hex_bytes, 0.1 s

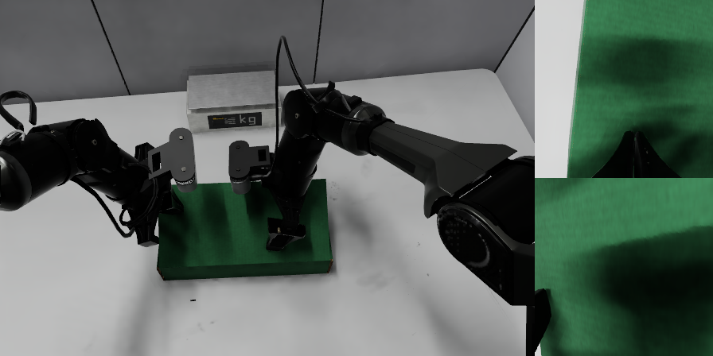R 7 609 322, -27 94 -21, -5 21 98, 100. L -138 567 315, 34 92 18, 14 14 -98, 0. Camera 677, 0 84 55, 100 0 0

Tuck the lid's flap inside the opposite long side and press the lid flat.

8008008008008008000157FD802804800800800FFF
